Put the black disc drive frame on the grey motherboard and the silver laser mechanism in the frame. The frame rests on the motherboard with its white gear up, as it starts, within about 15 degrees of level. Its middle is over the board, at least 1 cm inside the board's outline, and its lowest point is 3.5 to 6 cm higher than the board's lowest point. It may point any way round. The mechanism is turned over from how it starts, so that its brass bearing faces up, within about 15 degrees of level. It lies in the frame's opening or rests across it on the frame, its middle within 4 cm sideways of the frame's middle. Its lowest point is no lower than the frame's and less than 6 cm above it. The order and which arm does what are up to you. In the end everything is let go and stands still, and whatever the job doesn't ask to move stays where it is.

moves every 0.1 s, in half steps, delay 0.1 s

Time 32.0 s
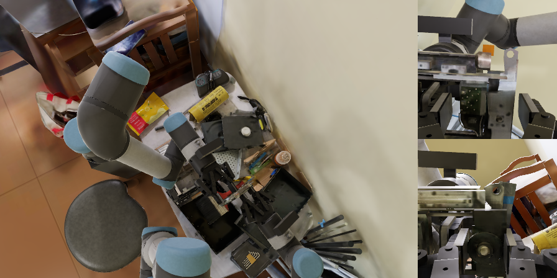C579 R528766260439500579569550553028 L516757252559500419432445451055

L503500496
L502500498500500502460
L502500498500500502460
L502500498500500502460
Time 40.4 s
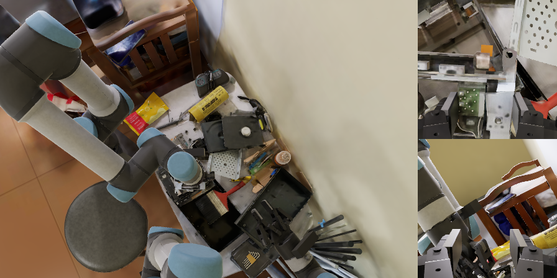C579 R539756246439500580569550553041 L492796269512599494599488506042

L497518504498492510490
L499514504498494508490
L500512502499494506490
L500512502
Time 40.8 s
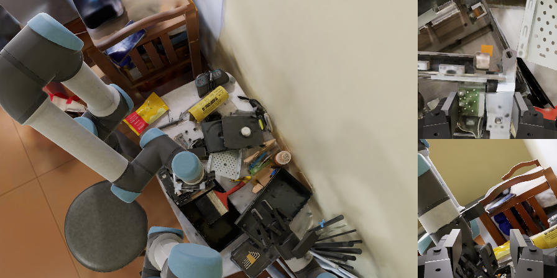C579 R539756246439500580569550553041 L491799269507599493599493510042

L502512502
L502512502
L502512502
L502512502
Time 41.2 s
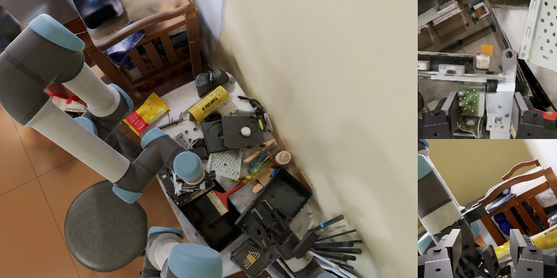C579 R539756246439500580569550553041 L491800269506600493599495511042

L500512502
L499512504
L499512504
L499512504
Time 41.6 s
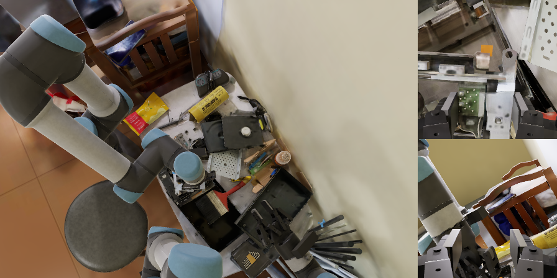C579 R539756246439500580569550553041 L492801269506600493599495511042

L499512504
L499512504
L499512504
L499512504
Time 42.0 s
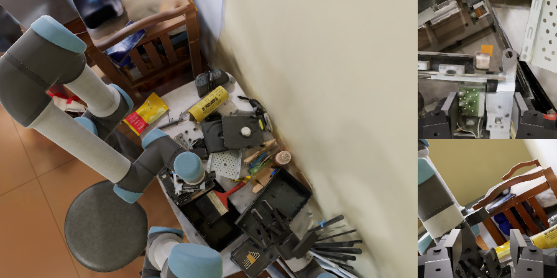C579 R539756246439500580569550553041 L492802269506600493599495511042

L499512504
L499510504
L499508504
L499506504
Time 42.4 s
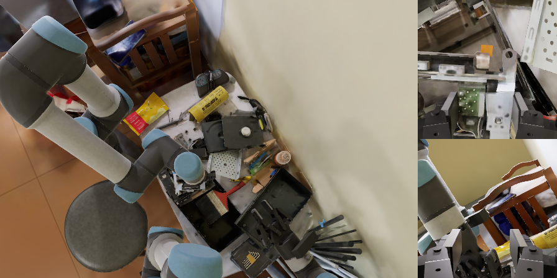C579 R539756246439500580569550553041 L492803269506600493599495511042

L500506502
L500504502
L500504502
hold
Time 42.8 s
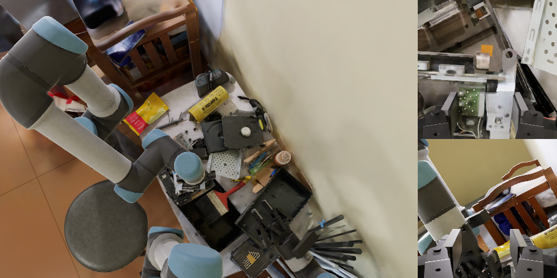C579 R539756246439500580569550553041 L492803269506600493599495512042

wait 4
L500500500
L500502500
L500504500
L500506500
L500508500
L500508500
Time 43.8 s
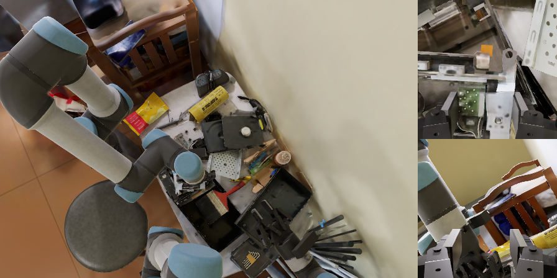C579 R539756246439500580569550553041 L492804269506600493599495512042

L500508500502500498490
L502508500
L502508500
L500508500
